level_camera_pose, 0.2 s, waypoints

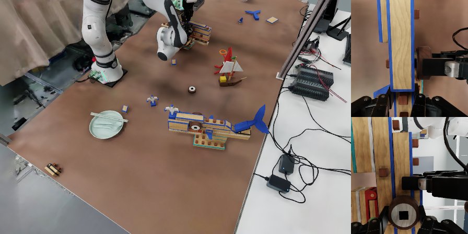R 94 741 1246, 51 2 86, 1 -100 2, 51. L 75 731 1301, 0 100 0, -52 0 -85, 32. Camera 901, -1 82 57, 100 1 0
R523685562551502586501400502051 L519683575500600500448500415032

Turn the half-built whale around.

R525685565551502586500400502011 L519685576500600501448501415000
